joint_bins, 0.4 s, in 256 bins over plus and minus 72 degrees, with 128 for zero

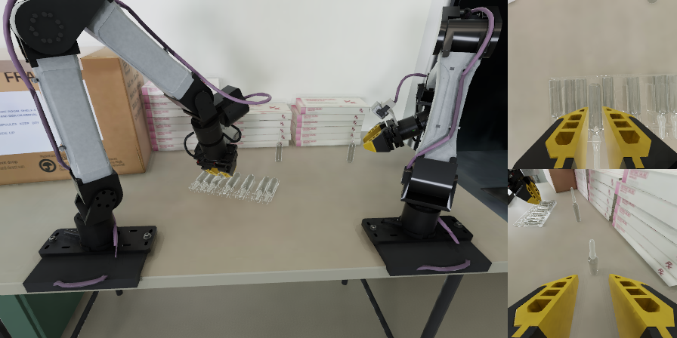R joints -30 116 68 -59 -59 -109, 328 -334 69, 29 82 -50, 94 -34 0, 40. L joints -53 87 42 -23 -14 -30, 219 85 42, 42 -14 -90, -34 -94 -1, 17. Camera -454 42 411, 88 -5 -47, -5 -100 0

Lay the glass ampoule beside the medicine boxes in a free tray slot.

133 127 122 142 127 137 109 130 131 130 130 129 129 7
